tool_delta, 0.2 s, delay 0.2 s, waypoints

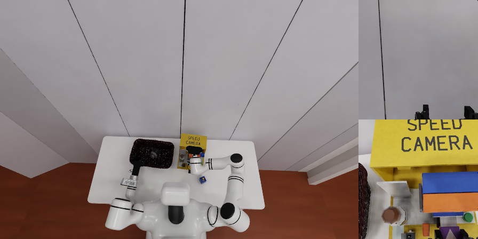R 112 1314 448, 5 94 33, 99 0 -14, 30. L -254 1283 495, 18 -19 96, 98 14 -15, 62. Camera 1435, 1 85 52, 100 -1 0

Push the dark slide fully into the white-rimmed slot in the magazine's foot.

R504500500500500500513
